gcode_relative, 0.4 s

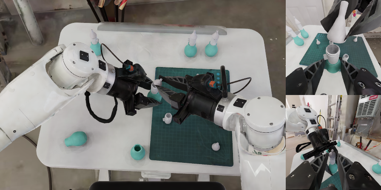R 429 -13 153, 53 80 -27, 83 -56 -4, 19. L 437 0 65, 8 -74 -67, -100 -10 -2, 37. Camera 0 0 855, 49 4 -87, 3 -100 -2

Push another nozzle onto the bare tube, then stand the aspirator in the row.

T1 G91 G1 X2.1 Y2.0 Z-6.2 A0.0 B0.0 C0.0 S0.0
T2 G91 G1 X0.0 Y0.0 Z0.0 A0.0 B0.0 C0.0 S0.0
